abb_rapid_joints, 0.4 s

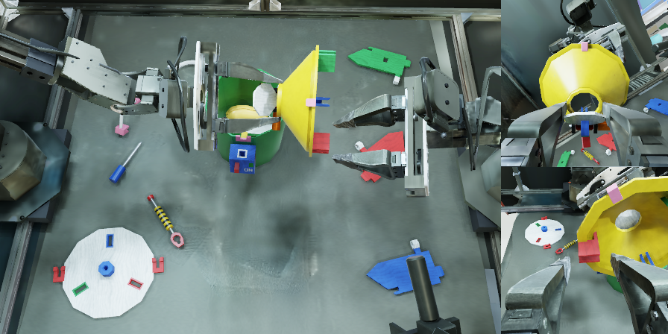R joints 29 -32 48 99 -35 -94, -63 -104 284, 10 94 -32, 99 -8 8, 42. L joints 5 -2 45 13 -48 25, 7 -15 274, -9 -99 7, -82 3 -57, 46. Camera -374 3 836, 44 2 -90, 3 -100 -1
T_ROB_R: MoveAbsJ [29.1,-31.9,47.9,99.1,-35.1,-93.5], vmax, fine, tool0;
T_ROB_R: g_MoveTo 41.5;
T_ROB_L: MoveAbsJ [4.7,-2.3,45.1,12.8,-48.2,25.2], vmax, fine, tool0;
T_ROB_L: g_MoveTo 45.6;

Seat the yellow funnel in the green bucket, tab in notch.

T_ROB_R: MoveAbsJ [26.2,-28.8,47.2,95.1,-31.8,-90.3], vmax, fine, tool0;
T_ROB_R: g_MoveTo 41.8;
T_ROB_L: g_MoveTo 0.3;
